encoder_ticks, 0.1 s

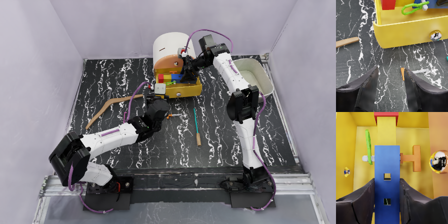R joints 18 142 144 -67 -57 -62, 474 -20 168, -4 86 -50, 100 6 2, 32. L joints -50 80 46 6 -43 -17, 324 84 173, 94 -7 -34, -8 -100 -3, 40. Camera -178 25 951, 50 2 -86, 0 -100 -3
2247,3663,3685,1290,1395,1347,32,1475,2953,2576,2116,1561,1853,40

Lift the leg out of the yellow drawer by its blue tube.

2234,3603,3686,1329,1301,1388,0,1475,2953,2576,2116,1561,1853,40
